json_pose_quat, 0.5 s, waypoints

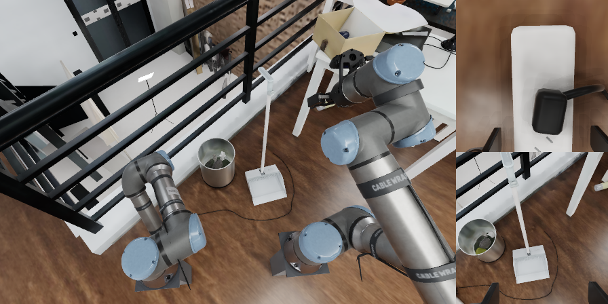R 371 -332 973, 48 3 -87, 2 -100 -2, 87. L 278 255 15, 0 -1 -100, 82 -57 0, 88. Camera -123 11 1529, 53 -3 -85, -8 -100 -1
{"right": {"position": [0.371, -0.332, 0.973], "rotation": [0.012, -0.968, -0.005, -0.250], "gripper": 0.087}, "left": {"position": [0.278, 0.255, 0.015], "rotation": [0.003, 0.887, 0.461, -0.003], "gripper": 0.088}}

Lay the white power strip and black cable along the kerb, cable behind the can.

{"left": {"position": [0.277, 0.255, 0.014], "gripper": 0.047}}
